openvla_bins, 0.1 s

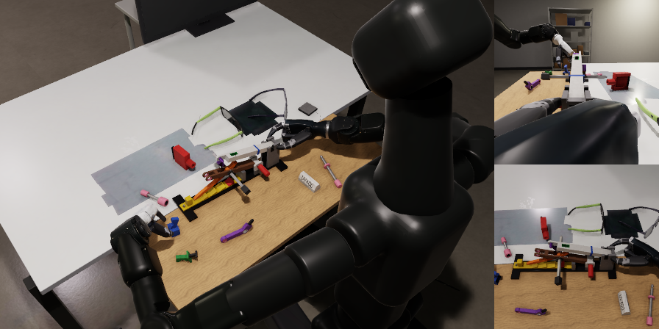R 77 -62 1376, -81 43 -40, -59 -60 55, 36, tips -31 81 170, -32 138 177, -33 99 117, -52 101 114, -69 103 109. L -208 162 1223, 46 42 78, -47 -63 62, 44, tips -8 81 174, -7 142 186, 6 98 122, 25 101 123, 44 103 122. Camera 1054, 0 -68 -74

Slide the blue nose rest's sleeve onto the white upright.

128 128 128 128 128 128 0 128 128 128 128 128 128 128 128 128 128 128 128 128 128 128 129 128 128 128 128 128 131 128 128 128 128 128 128 128 128 128 128 128 128 128 128 128
